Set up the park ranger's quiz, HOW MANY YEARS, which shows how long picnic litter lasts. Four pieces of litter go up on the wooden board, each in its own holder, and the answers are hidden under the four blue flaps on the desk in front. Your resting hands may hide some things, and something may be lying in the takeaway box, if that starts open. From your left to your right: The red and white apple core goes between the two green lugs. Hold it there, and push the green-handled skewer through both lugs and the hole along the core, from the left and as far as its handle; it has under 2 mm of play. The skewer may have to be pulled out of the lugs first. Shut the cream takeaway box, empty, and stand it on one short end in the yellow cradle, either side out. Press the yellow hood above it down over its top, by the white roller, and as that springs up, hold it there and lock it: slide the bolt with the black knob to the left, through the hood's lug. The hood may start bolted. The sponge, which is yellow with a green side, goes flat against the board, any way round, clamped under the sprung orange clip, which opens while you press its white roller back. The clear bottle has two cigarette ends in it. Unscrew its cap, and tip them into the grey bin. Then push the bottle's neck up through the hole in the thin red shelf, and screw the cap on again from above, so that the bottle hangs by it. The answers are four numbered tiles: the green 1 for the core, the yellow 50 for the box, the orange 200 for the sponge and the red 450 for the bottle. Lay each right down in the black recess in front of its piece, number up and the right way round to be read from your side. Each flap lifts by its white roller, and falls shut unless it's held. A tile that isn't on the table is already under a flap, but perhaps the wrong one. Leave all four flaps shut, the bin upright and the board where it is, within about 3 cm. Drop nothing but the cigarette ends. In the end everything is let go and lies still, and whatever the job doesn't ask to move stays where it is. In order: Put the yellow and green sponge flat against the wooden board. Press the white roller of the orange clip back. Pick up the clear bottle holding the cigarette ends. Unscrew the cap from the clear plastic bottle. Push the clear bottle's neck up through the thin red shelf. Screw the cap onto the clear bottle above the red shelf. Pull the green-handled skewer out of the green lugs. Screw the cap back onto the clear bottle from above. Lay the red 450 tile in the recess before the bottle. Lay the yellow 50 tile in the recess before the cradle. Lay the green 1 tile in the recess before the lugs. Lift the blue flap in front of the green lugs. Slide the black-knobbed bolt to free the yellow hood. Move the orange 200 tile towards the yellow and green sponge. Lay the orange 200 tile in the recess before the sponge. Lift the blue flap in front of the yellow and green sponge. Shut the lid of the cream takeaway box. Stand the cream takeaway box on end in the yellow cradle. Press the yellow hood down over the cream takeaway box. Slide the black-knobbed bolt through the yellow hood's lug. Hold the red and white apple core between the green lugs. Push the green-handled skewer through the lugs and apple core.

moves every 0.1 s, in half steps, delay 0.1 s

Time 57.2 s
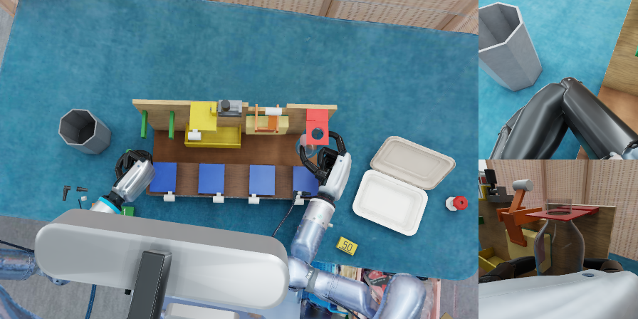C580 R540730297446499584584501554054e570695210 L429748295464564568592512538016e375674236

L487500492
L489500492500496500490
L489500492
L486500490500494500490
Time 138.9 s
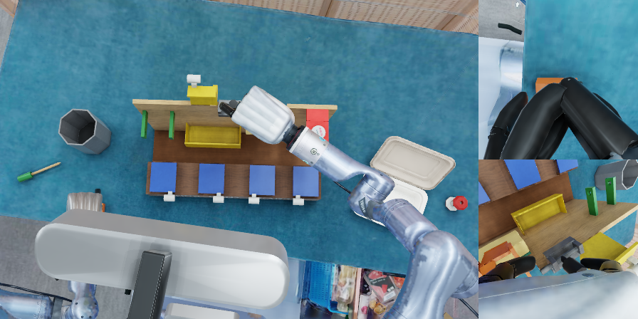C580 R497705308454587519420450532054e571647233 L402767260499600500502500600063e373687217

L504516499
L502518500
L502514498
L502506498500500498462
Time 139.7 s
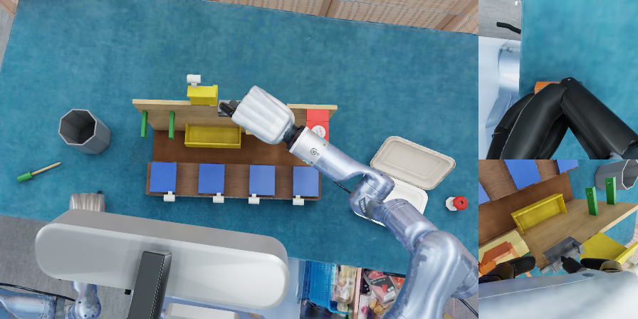C580 R497705308454587519420450532054e571647233 L402771260500600500503500600045e374688217

L500502500500500500489
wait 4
R496490503 L502476498
R490480504 L502450498
R495462497 L538450494496514499490
R502448488502500498500 L575462486490530498490
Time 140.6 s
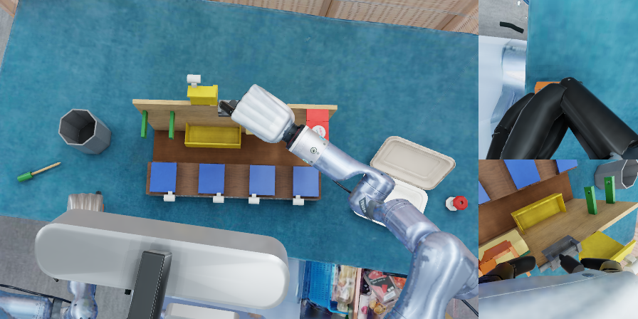C580 R497702308454587519420451533054e572644232 L404765259500600499505501600045e373686218

R532470459504498485500 L608476479487544494490
R557494434506498475500 L618482475487550492490
R564552441510498476505 L622490477490554489490
R552590457517496479505 L618498479494556489490
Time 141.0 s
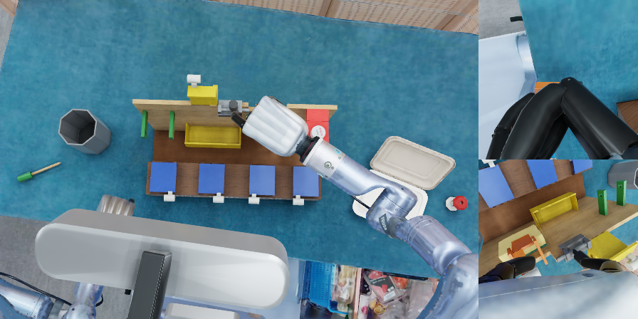C580 R506699300465591524414459530054e576636225 L425761255502599489535510593045e375684226

R549608454517496481505 L615498486494556491490
R549600448520496485500 L616494490494556491490
R558588442520496485500 L621484499496556490490
R569580439518496485500 L626478503498556490490
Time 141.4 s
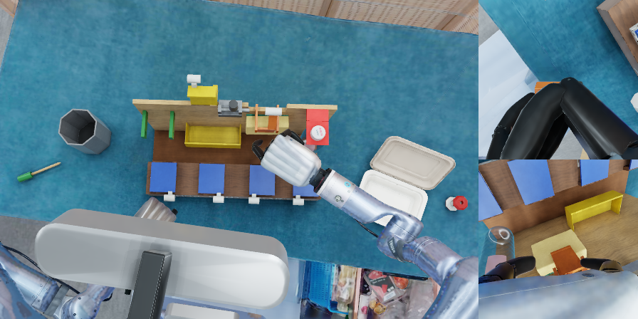C580 R518719290478590538408469522054e583647221 L449761251503598483570510571045e382680239

R573572436514496486506 L630482506502554490490
R570574432508494485506 L632488506507554491490
R561568424503492483507 L635500499513552494490
R555564414499494484506 L637508493515550496490
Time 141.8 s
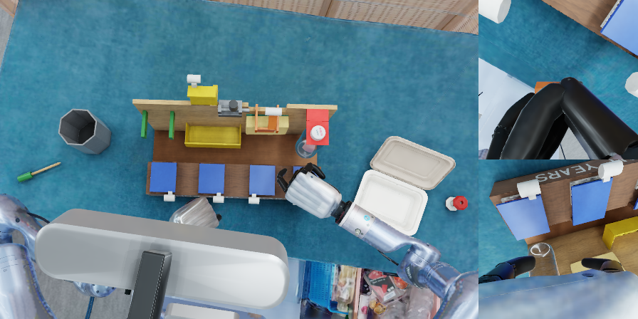C580 R533734277488588546404479516056e588657214 L476758252503599484592504540045e396675254

R546560406498494484506 L634514487516546498490
R539558401497494482505 L630512488518542497490
R531560412498494484506 L616514488516536498490
R527562425498492486505 L600514490514532500490e590496506
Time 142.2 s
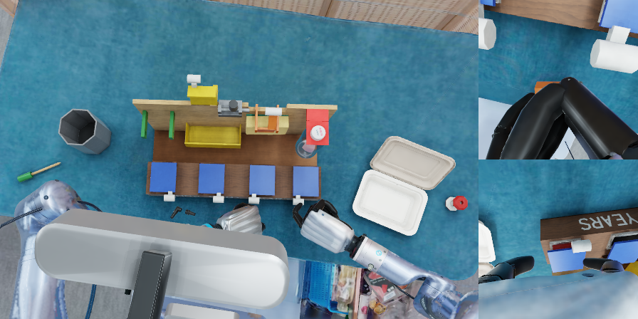C580 R543746258498589545401492511060e591660206 L502762250501600495600500510045e416677259

R516558445499490492505 L560526495508520501490e557506499
R509552456499490494505 L528536496504510499490
R504540471501492496505 L506536499
R501530478500492498500 L502528498
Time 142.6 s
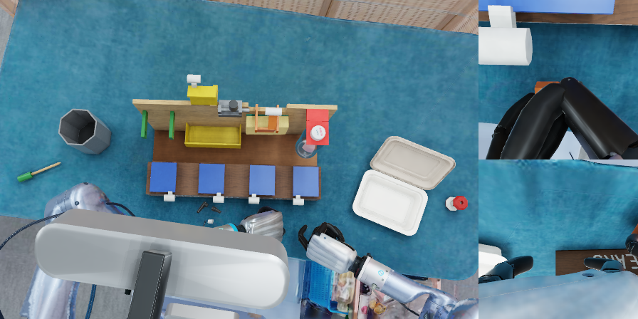C580 R547757247502589545400499505062e591667202 L512768250500600500600500498045e426679259

R496514488 L502514500502502500525
R495504497 L502504500500502500525
R494500499 L502500500500500500513
R494500499 L500498502502500500505
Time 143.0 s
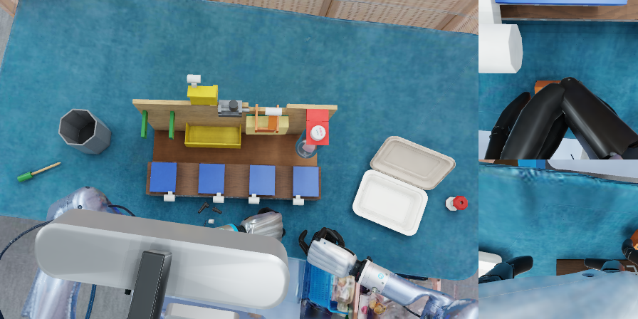C580 R548760245501589545400500503062e590670201 L512771249500600500600500497057e426682257

R494500499 L502496502
R494500499
R496500501
hold
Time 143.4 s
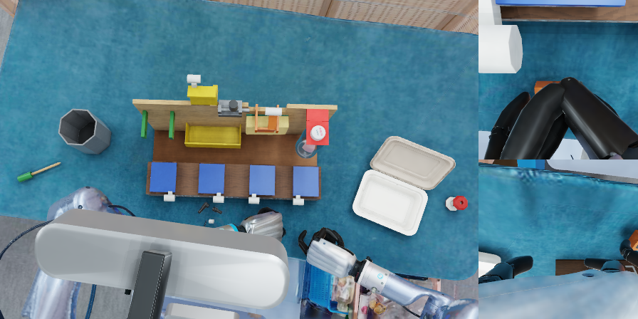C580 R547760245501589545400500502062e590670201 L512771249500600500600500497059e427681258

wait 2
L500478500
L500454500
R478502501 L489442520501500496500
R454504503 L475440536503502493500
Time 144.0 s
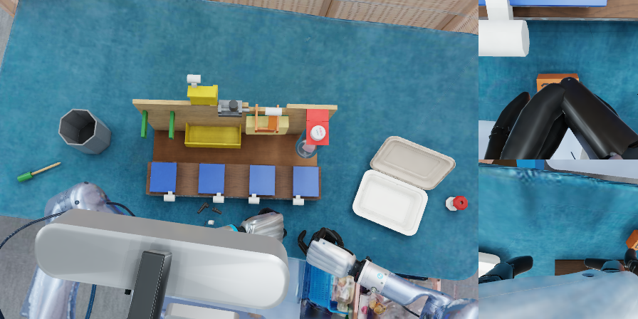C580 R547760245501589545400500502062e590670202 L512765249501600501600499496059e425677259

R424506506 L461440547506504487500
R406506507 L456440545509506482500
R400506506 L450446542515504481500
R406506505 L449448536517504481500
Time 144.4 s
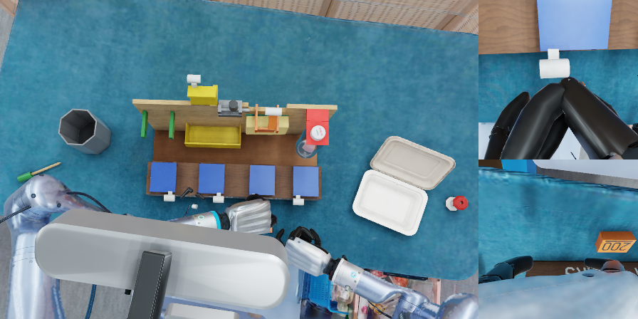C580 R531762246501589545400500502062e589671204 L505752258511599506599489493059e410670261

R420506504 L448452528517504481500e428482479
R432504503 L445456527522502482500e440482479
R452504502 L431482523524500482500
R464502502 L412506520526496484500
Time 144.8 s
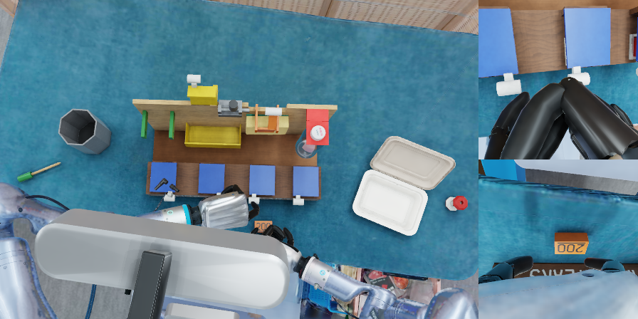C580 R516763247501589545400500502063e587675205 L494742264526595519596476489059e396669256

R482502503 L431534501524496488500
R494500501 L466546479516498487500
L493540469510500488500
L502528473505500491500
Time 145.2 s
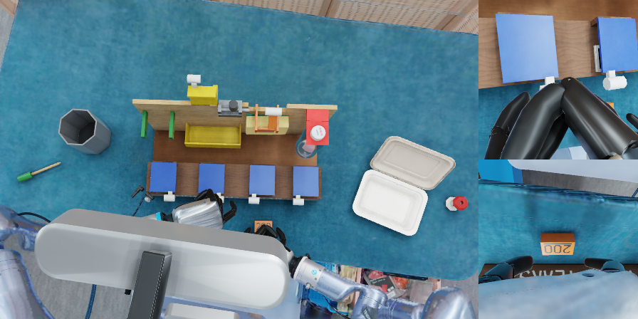C580 R512763247500589545400499502063e586676206 L483748263534588533594469486059e389677248

L504514485
L499506494
hold
hold
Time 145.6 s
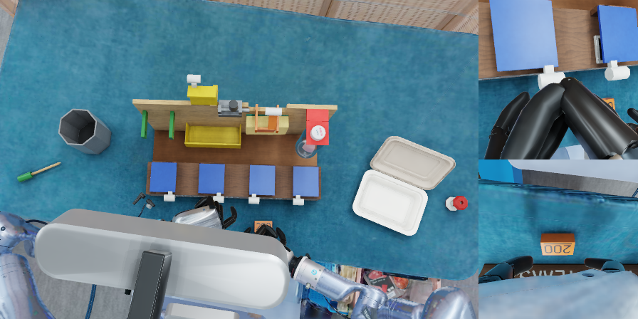C580 R512763247501589545400500502063e586677206 L484751261536586535593467485059e390683246

hold
R499512504
R499522506
R499522506
R499518504
R498516502
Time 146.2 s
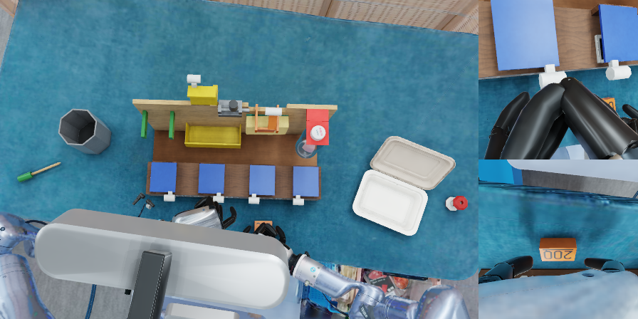C580 R513767248501589545400500503063e585679206 L484751261536587534593467486059e390683245

R498508500
R498508500502500500496
R498512502
R500514502
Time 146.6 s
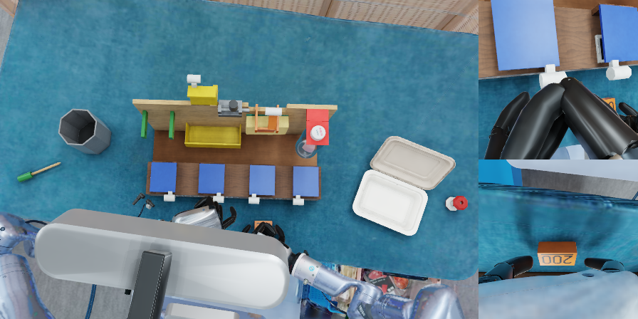C580 R512768249501589545400500502063e584681206 L484751261536587534593467486059e390683245

R502510500
R500506498498500500466
R500502498498500500466
R500502498500500500489
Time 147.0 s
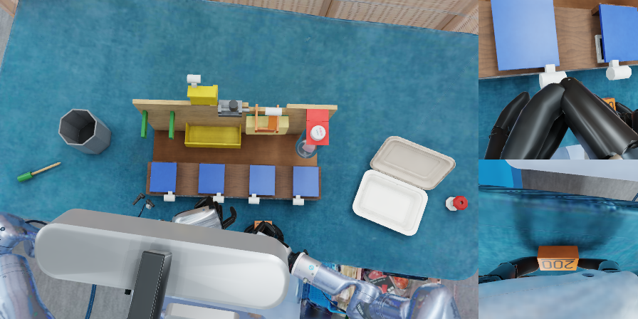C580 R512770249501589545400500503044e583682206 L484751261536587534593467486059e390683245

R500502498500500500489
R500500498500500500489
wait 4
R500478500 L518508485
R500456500 L534516470500500498500
R524460486 L571518477499500496500
R548474470 L598514493
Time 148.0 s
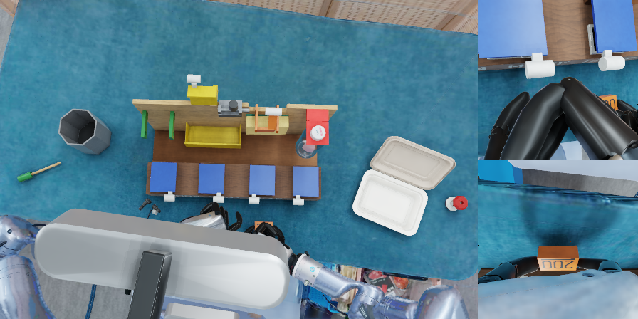C580 R513765248501589545400500503044e585678205 L489753257537586535593466485059e393687244

R578486455502500498490 L605506498
R594486451 L597506497500500502500
R591478486 L575504502
R579464526498502500490 L557500505498500502500
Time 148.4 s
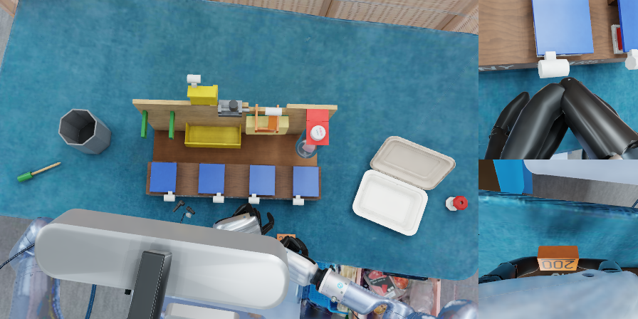C580 R529762240501589545400500503044e590672201 L508755257537586536593466486059e404695244

R559458543 L529498528
R548464535 L512496539
R532474525 L501476532
R526480522502500500490 L502454514
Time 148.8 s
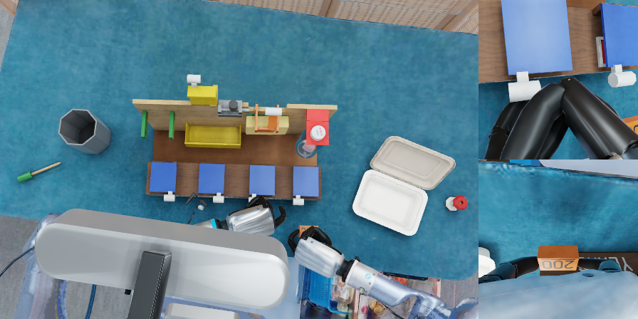C580 R541755246502590545400500504044e591664203 L513754262536586535593467486059e408694246

R512488512 L502442510
R503494506 L500442514
R498498502 L501444522
R496498503 L502446528
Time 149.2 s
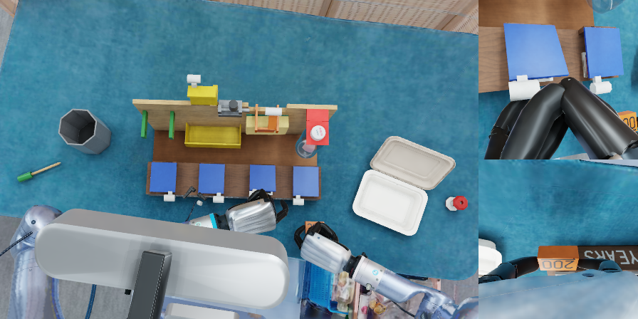C580 R543753248502589545400500504044e591662204 L514744264536586535593467486059e404689249

R496498503 L502450536
L502454540
L503462546
L503468548
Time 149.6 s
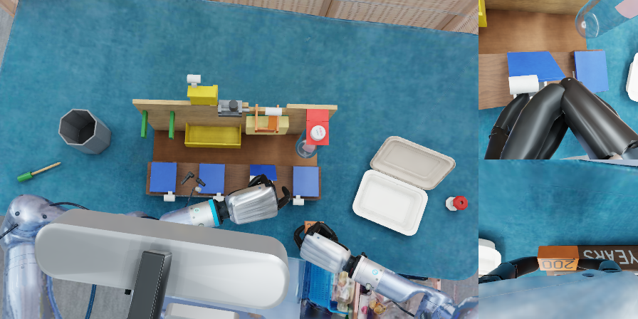C580 R543753248502589545400500504044e591662204 L514733272536587535593466487059e402681254

L503478542
L501484534
L503492518
L501496508
